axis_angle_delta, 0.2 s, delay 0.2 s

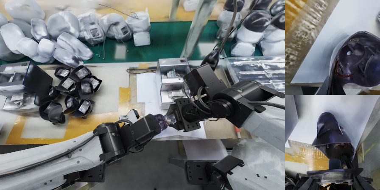R 176 -96 112, 2 44 -90, -97 -22 -13, 39. L 144 -23 42, 28 -44 -85, 56 -64 52, 3. Camera 63 2 543, 44 2 -90, 1 -100 -2

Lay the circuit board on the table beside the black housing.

right position: -2.2 -5.1 -3.1; rotation: 0.36 0.71 -0.61 14.5; gripper: 2.8
left position: -0.1 0.3 0.2; rotation: 0.98 0.19 0.03 1.5; gripper: 0.0
